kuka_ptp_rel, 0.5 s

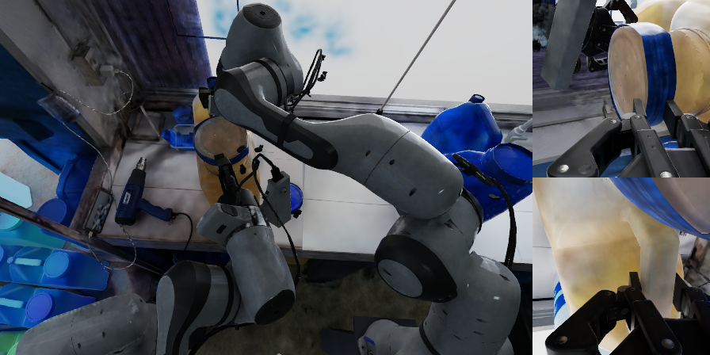R joints 25 31 24 -66 0 114 34, 557 168 393, 9 37 -92, -16 92 35, 35. L joints 22 -92 -65 -148 -24 135 -136, 363 125 459, 87 39 -30, -29 -10 -95, 27. Camera 57 7 1034, 44 2 -90, 6 -100 1

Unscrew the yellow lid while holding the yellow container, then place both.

R: PTP_REL {A1 -0.02, A2 -0.08, A3 -0.06, A4 -0.02, A5 0.08, A6 -0.11, A7 -0.06}
R: GRIP(0.2)
L: PTP_REL {A1 -0.14, A2 0.04, A3 0.02, A4 -0.01, A5 0.06, A6 -0.06, A7 -0.11}
L: GRIP(0.0)
